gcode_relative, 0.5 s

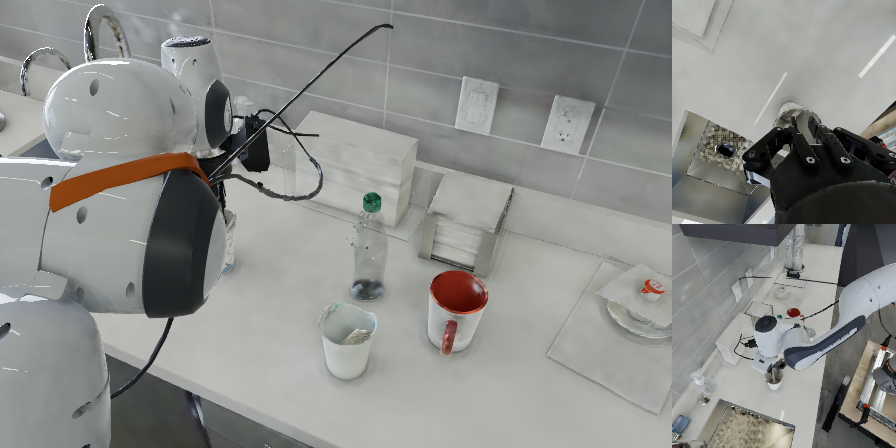R 509 419 286, -1 -2 -100, -65 -76 2, 28. Camera 91 -242 950, 56 50 -66, 67 -74 0

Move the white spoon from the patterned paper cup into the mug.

G91 G1 X-0.3 Y0.4 Z-12.1 A0.0 B0.0 C0.0 S25.7
